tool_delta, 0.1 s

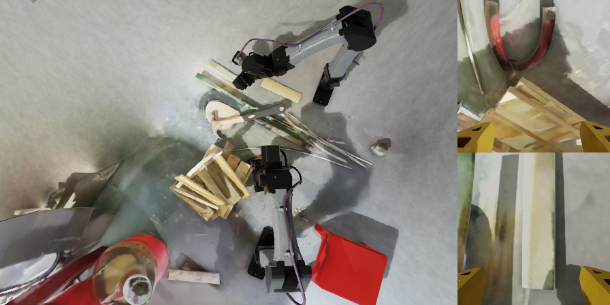R 47 936 495, -58 76 27, 53 10 84, 68. L 111 871 57, -12 98 12, 13 14 -98, 61. Camera 1007, 0 99 16, 100 0 0

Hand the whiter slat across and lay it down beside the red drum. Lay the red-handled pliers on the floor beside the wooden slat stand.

R501504502497502500499 L513483548504496534499
